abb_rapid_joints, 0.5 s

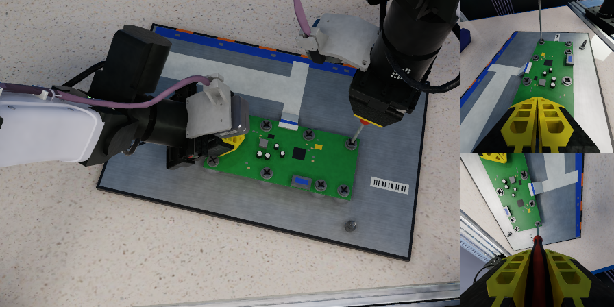R joints 26 94 83 -79 1 -30, 254 -171 156, -1 -2 -100, 85 -52 0, 18. L joints -30 109 48 12 44 45, 272 -12 43, 1 -84 -55, -99 5 -9, 0. Camera -19 31 711, 37 -5 -93, -8 -100 2
T_ROB_R: MoveAbsJ [26.3,94.2,82.5,-79.1,0.6,-29.9], vmax, fine, tool0;
T_ROB_R: g_MoveTo 18.3;
T_ROB_L: MoveAbsJ [-30.1,108.9,47.9,11.5,43.7,45.3], vmax, fine, tool0;
T_ROB_L: g_MoveTo 0.0;

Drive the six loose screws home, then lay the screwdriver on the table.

T_ROB_R: MoveAbsJ [26.2,95.2,82.4,-78.1,0.2,44.1], vmax, fine, tool0;
T_ROB_R: g_MoveTo 0.0;
T_ROB_L: MoveAbsJ [-30.1,110.1,46.9,7.3,42.6,45.6], vmax, fine, tool0;
